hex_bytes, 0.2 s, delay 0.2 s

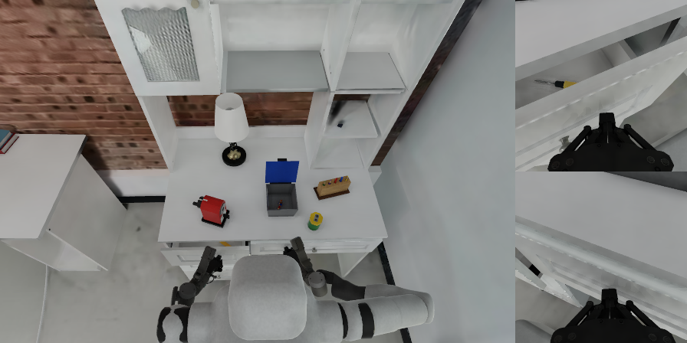R 138 1251 442, -36 57 74, 90 0 44, 0. L -161 1270 409, 34 58 74, 91 0 -42, 0. Camera 1195, 1 82 57, 100 -1 0

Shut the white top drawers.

800800800800800800FFF8237E18358168017FAFFF
